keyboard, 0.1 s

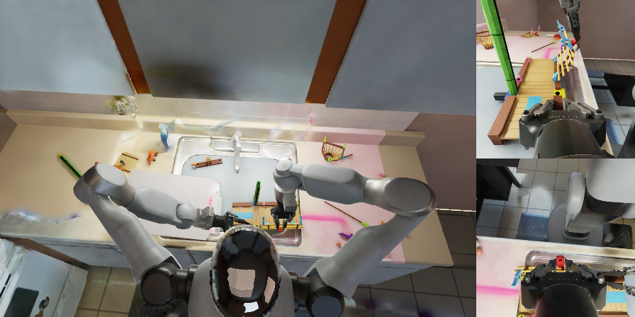R 177 1086 336, 1 94 -34, -100 0 -2, 17. L 53 1185 381, 87 50 3, 3 0 -100, 19. Camera 1228, 1 85 52, 100 -1 0

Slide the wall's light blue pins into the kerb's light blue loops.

R> f1 s3 i1 x17 L> x19
